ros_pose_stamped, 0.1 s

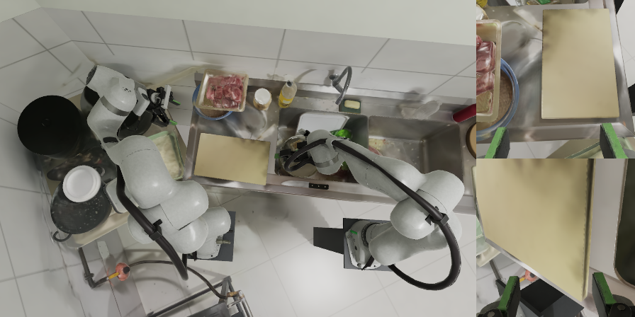R 336 47 115, -2 73 -68, -3 -68 -73, 66. L 429 499 376, -3 -63 -78, -100 4 1, 80. Camera 17 229 1473, 22 1 -98, 6 -100 0
right_pose: {position: {x: 0.3356, y: 0.0469, z: 0.1153}, orientation: {x: -0.917, y: 0.010, z: 0.015, w: 0.398}}
right_gripper: {position: 0.0662}
left_pose: {position: {x: 0.4292, y: 0.4990, z: 0.3757}, orientation: {x: 0.654, y: -0.679, z: 0.229, w: 0.243}}
left_gripper: {position: 0.0795}

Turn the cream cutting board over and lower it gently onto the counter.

finished: true
